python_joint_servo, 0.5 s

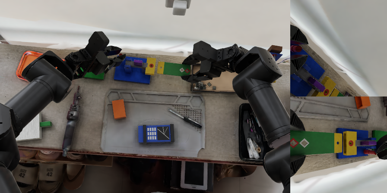R joints -47 -17 47 -45 5 6 64, 546 -82 66, 5 61 -79, 100 -9 0, 46. L joints -62 38 -94 -59 61 6 -20, 596 155 74, 47 -58 -67, -78 -63 0, 21. Camera 155 48 1155, 26 1 -97, 4 -100 0
right.servo_j([-0.817, -0.301, 0.822, -0.786, 0.094, 0.101, 1.116])
right.gripper.move(0.046)
left.servo_j([-1.077, 0.658, -1.637, -1.030, 1.061, 0.102, -0.356])
left.gripper.move(0.021)

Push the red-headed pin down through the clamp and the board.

right.servo_j([-0.825, -0.286, 0.827, -0.767, 0.099, 0.095, 1.109])
right.gripper.move(0.000)
left.servo_j([-1.055, 0.626, -1.636, -0.970, 1.055, 0.073, -0.370])
left.gripper.move(0.020)
